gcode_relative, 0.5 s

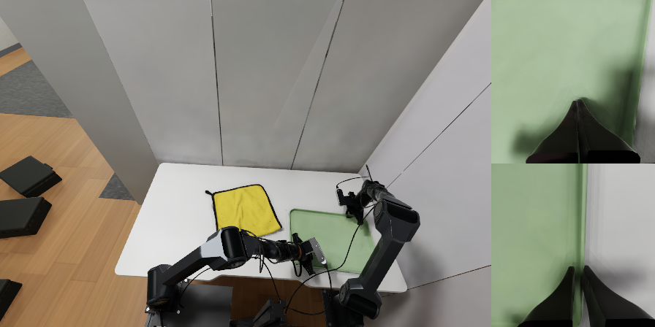R 378 -447 17, -2 1 -100, 100 -3 -2, 10. L 183 -238 14, 22 -69 -69, -95 -31 1, 0. Camera -113 55 908, 66 1 -75, 6 -100 3

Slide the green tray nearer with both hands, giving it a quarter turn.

T1 G91 G1 X1.8 Y-0.3 Z-0.2 A0.0 B0.0 C0.0 S0.0
T2 G91 G1 X-0.6 Y-0.2 Z-0.1
